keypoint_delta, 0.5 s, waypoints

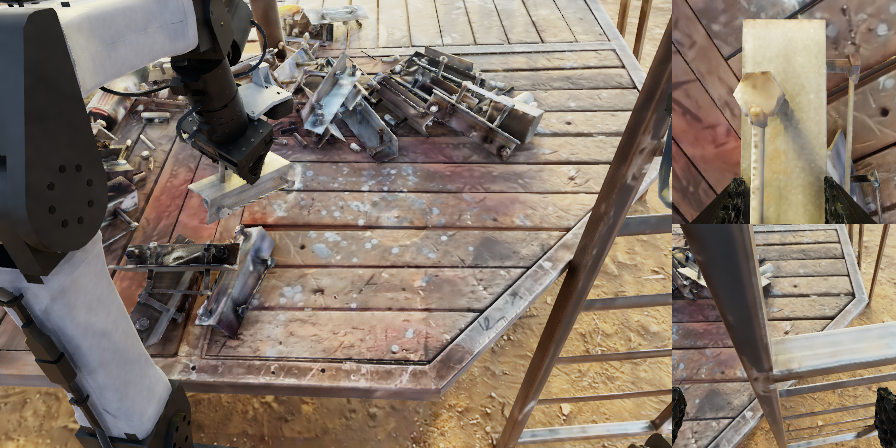R 317 255 330, 8 56 83, 99 2 -11, 94. L -158 437 480, 0 98 18, 81 11 -58, 40. Camera 561, -5 76 65, 100 7 0

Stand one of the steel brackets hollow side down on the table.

R500500500 L484529561579462508644488461
